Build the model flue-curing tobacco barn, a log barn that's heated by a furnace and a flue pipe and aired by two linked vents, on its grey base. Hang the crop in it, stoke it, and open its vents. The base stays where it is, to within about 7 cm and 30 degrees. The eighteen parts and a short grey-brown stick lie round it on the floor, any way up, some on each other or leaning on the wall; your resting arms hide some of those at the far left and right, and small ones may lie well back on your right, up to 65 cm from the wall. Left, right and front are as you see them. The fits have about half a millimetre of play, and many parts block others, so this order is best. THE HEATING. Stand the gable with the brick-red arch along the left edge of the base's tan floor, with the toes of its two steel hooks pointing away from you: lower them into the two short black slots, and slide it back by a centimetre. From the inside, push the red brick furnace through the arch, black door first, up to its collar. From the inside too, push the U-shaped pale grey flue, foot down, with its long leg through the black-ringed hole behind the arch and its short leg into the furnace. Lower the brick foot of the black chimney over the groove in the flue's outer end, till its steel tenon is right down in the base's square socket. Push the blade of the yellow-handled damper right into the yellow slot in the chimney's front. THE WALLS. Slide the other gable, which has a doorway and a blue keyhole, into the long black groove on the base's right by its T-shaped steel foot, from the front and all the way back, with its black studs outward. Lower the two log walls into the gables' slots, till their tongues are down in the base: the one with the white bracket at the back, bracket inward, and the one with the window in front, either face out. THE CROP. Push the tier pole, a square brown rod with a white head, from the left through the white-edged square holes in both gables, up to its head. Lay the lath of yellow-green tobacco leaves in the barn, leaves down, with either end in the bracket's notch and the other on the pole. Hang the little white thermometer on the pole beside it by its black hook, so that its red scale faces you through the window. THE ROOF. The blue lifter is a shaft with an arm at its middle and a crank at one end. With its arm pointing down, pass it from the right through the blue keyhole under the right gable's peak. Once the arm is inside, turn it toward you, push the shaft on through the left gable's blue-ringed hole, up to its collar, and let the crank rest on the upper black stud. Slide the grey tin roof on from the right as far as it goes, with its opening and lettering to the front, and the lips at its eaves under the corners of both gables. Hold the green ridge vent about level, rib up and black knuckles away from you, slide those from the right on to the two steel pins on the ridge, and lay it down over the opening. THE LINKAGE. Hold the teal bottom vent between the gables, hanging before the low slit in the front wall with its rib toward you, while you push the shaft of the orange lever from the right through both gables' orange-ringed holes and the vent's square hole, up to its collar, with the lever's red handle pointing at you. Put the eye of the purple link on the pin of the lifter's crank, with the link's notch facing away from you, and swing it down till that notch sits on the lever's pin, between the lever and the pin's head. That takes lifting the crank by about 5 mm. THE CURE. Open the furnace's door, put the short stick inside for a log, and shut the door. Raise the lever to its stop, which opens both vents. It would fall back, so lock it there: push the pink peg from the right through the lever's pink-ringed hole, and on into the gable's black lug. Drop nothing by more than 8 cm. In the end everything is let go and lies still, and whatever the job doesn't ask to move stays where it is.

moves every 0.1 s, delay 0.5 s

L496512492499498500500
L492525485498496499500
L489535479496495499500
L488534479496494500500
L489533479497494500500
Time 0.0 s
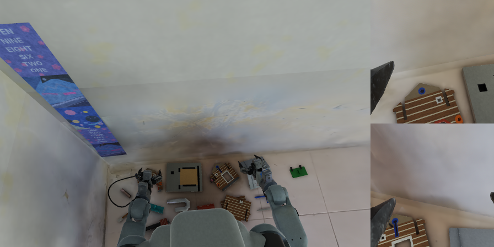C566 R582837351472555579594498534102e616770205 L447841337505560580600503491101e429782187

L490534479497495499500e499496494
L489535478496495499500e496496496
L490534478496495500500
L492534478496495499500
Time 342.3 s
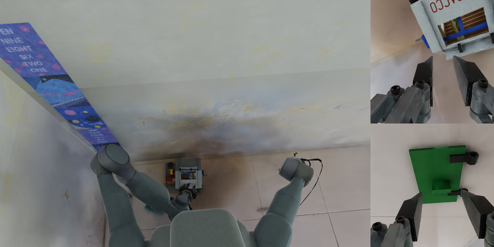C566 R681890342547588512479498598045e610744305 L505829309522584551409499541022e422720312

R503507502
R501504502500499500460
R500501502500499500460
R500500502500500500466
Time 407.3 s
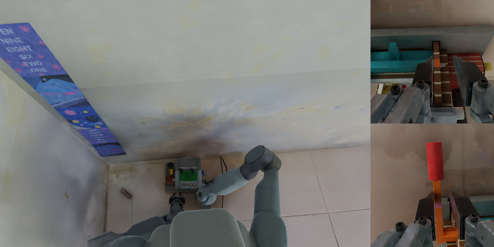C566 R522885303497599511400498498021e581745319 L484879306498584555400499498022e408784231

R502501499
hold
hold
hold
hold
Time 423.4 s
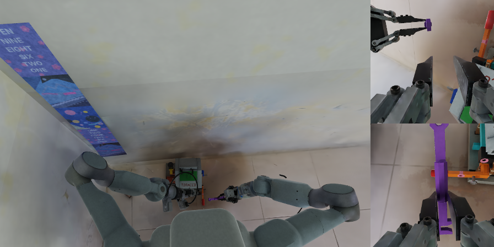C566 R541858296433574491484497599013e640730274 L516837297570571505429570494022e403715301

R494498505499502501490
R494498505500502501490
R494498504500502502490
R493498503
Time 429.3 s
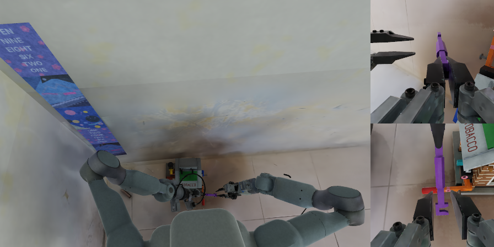C566 R537848300427568499496498600023e642727270 L523847298567574505426567492006e413723307

R480502480499510505500 L492495510497499509495
R474502490501514506500 L479499501494498513495
R472503490499513506500 L475499496494498513495
R475502499499512506500 L473500490495498511495
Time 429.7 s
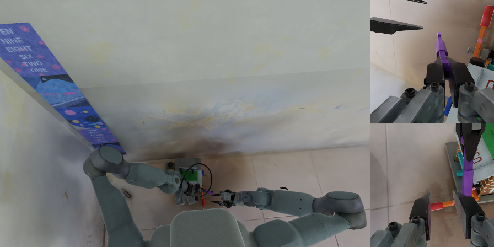C566 R529848291423563513514496599026e642730267 L522846304554584499417553484006e418717310

R480502505500510505500 L475501486496499509495
R486503506500508503500 L479501488496499507496
R490503507500507502500 L483501490497499506495
R491502506501505502500 L485501492498500505495
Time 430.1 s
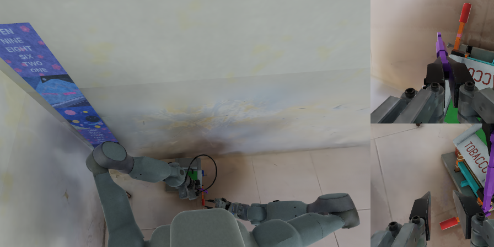C566 R519849287422557527531497595026e640738268 L515845306540592494410538478006e421712312

R493502505501504502500 L488500493498500504495e495500498
R495502504500503501500 L491500495498500503495e495501498
R496502504500503500500 L494500495
R497502504500503501500 L494501494499500502496
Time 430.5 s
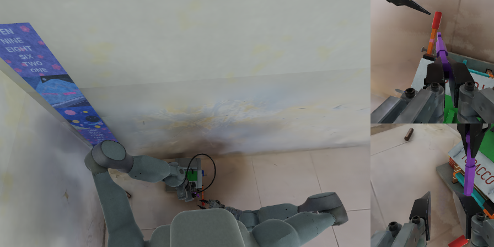C566 R512849290423552537543499590026e636746270 L506846301529595490407526475006e421709312

R496502503 L493501494499499503495
R497503503500503500500 L494500495
R498501504500503500500 L494500496499500502495
L495500498
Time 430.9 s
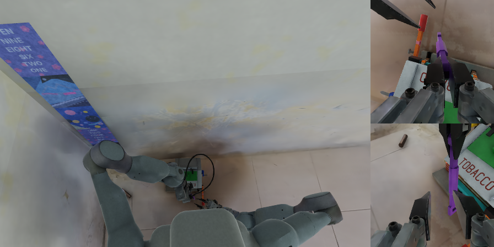C566 R509849291424550542548499588026e634750271 L502846299526596488406522474006e420709311

L498500500
hold
hold
R495506504
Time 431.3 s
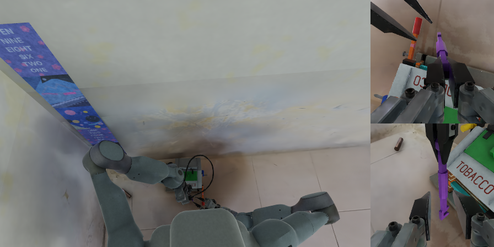C566 R507849292425549544550500586026e632752271 L500846297523596487405519473006e420708311

R490509507501500500500
R491507506
R494507505
R494507505
R494505505
R497503503
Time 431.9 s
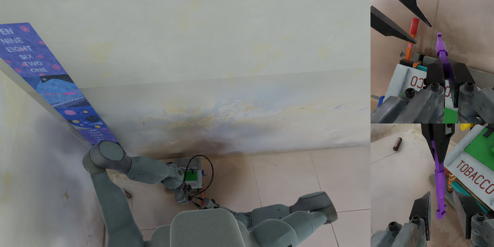C566 R505851294425549544551500586026e631754272 L499847297522597487405518473006e420708311

R497503502
R496504503
R495505503
R495505503
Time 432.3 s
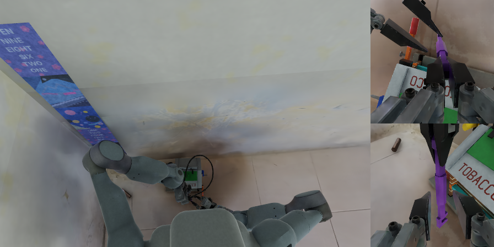C566 R502853296425549545551500586026e628757274 L499846297522597487405518473006e420708311

R497503502500500500474
R499501501500500500474
R500501500500499500483
R500501500500500500489
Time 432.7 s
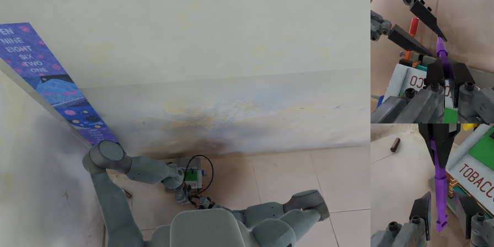C566 R500854297425549545551499586027e627758274 L499846297522597487405518473006e420708311

R501501500500500500489
R501501501500500500489
hold
hold
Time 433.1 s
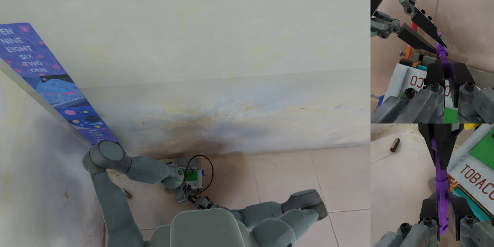C566 R499855297425549544550500586012e626759275 L499846297522597487405518473006e420708311

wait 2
L501500500500500500514
L501500500500500500510
L500500500500500500508
R498498499
R498498499
R498498499
L497488502
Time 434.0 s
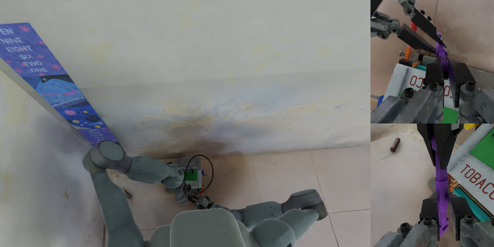C566 R500855298425549544551499586012e626759275 L499847297522597487405518473014e420708311

L495476503
L495469505
L495469504
L497481503
L500493502
hold
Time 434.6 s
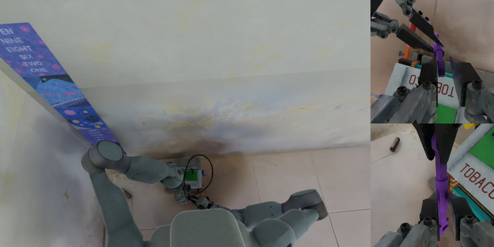C566 R500855297425549544550500586012e626759275 L498842297522597487405517473015e418705310

hold
hold
R514503506495502500490
R527507512490504501490
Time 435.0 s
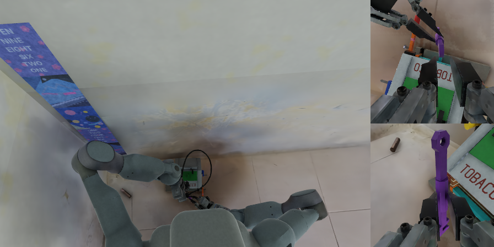C566 R500855297425549544550500586012e627758275 L496835298522597487405518473015e415699308

R532507518490505501490
R531507518491505501490
R533507517490506501490
R532507517490505500490
R531506517490505500490
R533507518490505501490
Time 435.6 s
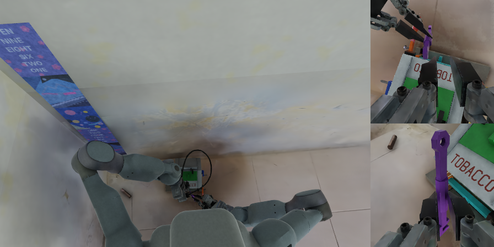C566 R508857300426553542554510583012e630754274 L496835298522597487405518473015e415698308

R532508517491505501490
R533508518490506500490
R533508518489506501490
R530507518491505501490
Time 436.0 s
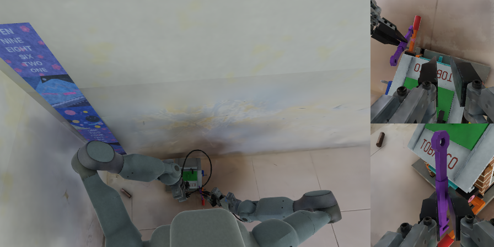C566 R520860306428558538560524576012e634748272 L497834298522597487405518473015e415698308

R523511519489505501490
R517513520486507501490
R510507516492505500490
R496504509497502500490
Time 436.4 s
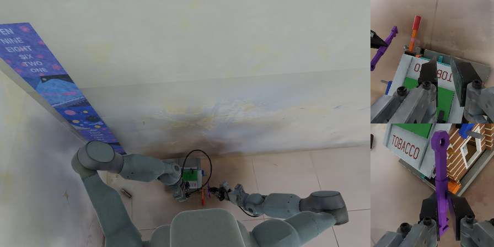C566 R532863311429562534565538566012e637743271 L497834298522597487405518473015e415698308

R486505503497501501490
R485505504497501501490
R490505503497502500490
R493504503
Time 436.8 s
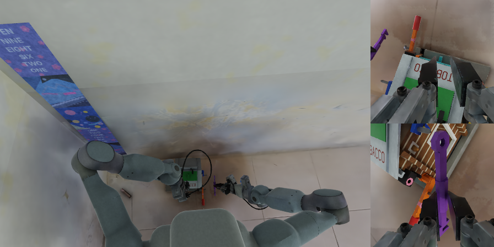C566 R539867317431566529569548555012e637742272 L497834298522597487405518473015e415698308

R493502502499501500490
R494503501498501500490
R494503502
R494503502499501500490
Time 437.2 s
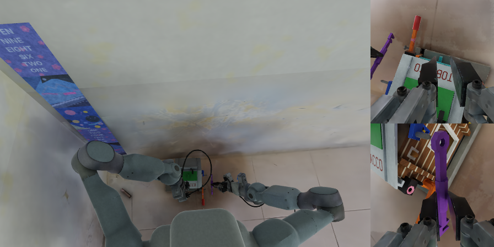C566 R533869318431567527569551551013e635745274 L497834298522597487405518473015e415698308

R496503502499501500490
R499502501
R501501501
hold
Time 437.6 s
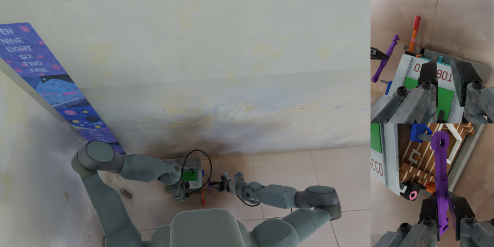C566 R530869318431567526569552550013e633746276 L497834298522597487405518473015e415698308

hold
hold
hold
hold
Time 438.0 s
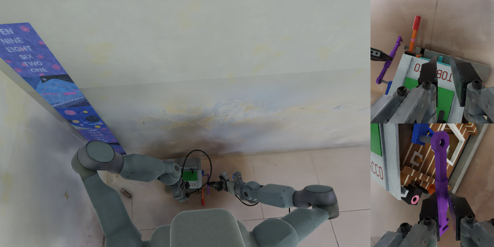C566 R529870319431567526570552549013e632748276 L497834298522597487405518473015e415698308

R500500501500501501490
R498500501
R495500500
R493500500
R494500500
R494499500
R493499500
R492499499
R492498499
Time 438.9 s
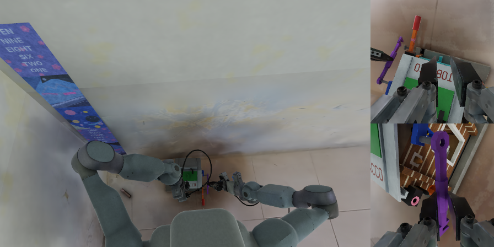C566 R528870319431567527570553548013e632748276 L497834298522597487405518473015e415698308

R493498499
R492498499
R494498500
R496499500
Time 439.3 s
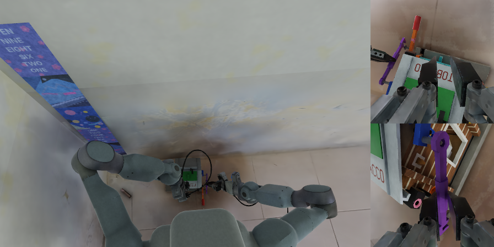C566 R526870319431567527570553548013e631749277 L497834298522597487405518473015e415698308

hold
hold
hold
hold
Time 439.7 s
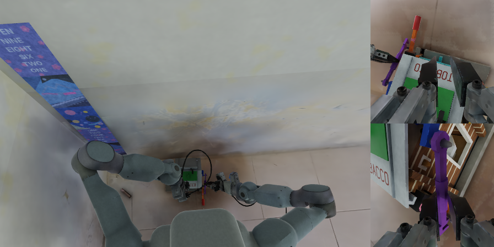C566 R524870319431567527570553548013e631749277 L497834298522597487405518473015e415698308

R500499501502499500490
R500499502504498499490
R500501502505499499490
R500501502506500500490
R500501502506500500490
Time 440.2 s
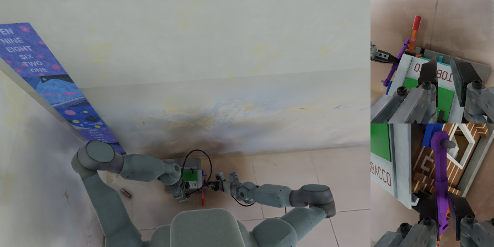C566 R523870319431567527570553548013e631750277 L497834298522597487405518473015e415698308

R500502502506500500490
R500502502506500500490
R500502502506500500490
R500502502506500500490
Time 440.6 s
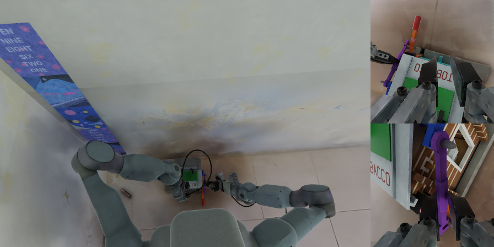C566 R523870320431565530569549553013e631750277 L497834298522597487405518473015e415698308

R501502502505500500490
R501502501503499500490
hold
hold
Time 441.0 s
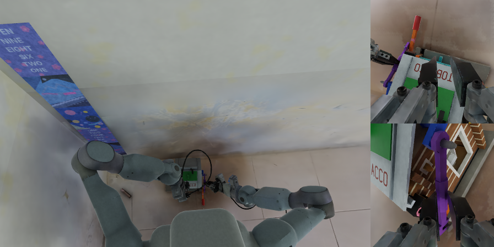C566 R523871320431563536569545556013e630752276 L497834298522597487405518473015e415698308

hold
hold
R501500501500500500515
R501500501500500500515
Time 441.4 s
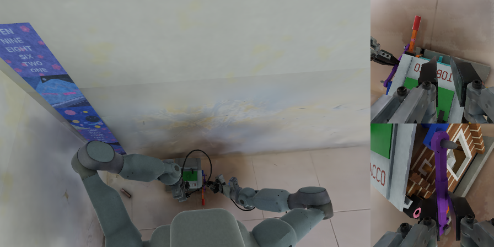C566 R523871321430561538569542559013e630753276 L497834298522597487405518473015e415698308

R500500501500500500513
R499499499500500500505
hold
hold
hold
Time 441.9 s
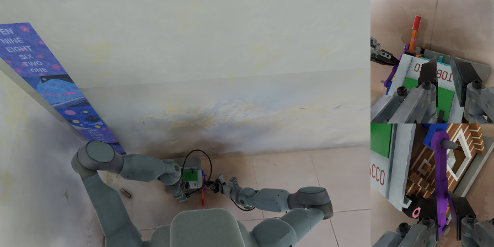C566 R524871321431561538569542559023e630753276 L497834298522597487405518473015e415698308

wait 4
R507494496 L495506503502508499500
R514487492 L489513507503516499500
R518484490 L484518510504517501500
R515483490 L485518511505517500500
R507490494 L486518508504518500500
